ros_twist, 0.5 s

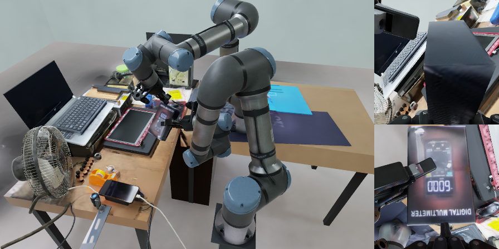R 374 -88 253, -24 -41 -88, 87 -50 0, 1. L 371 -45 154, 92 -18 -36, -39 -62 -68, 35. Camera 73 807 899, 17 -75 -64, -98 -22 0

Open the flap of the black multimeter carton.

right_twist: {linear: {x: -0.001, y: 0.000, z: -0.001}, angular: {x: 0.00, y: 0.00, z: 0.00}}
right_gripper: {position: 0.000}
left_twist: {linear: {x: -0.001, y: 0.001, z: 0.000}, angular: {x: 0.00, y: 0.00, z: 0.00}}
left_gripper: {position: 0.015}
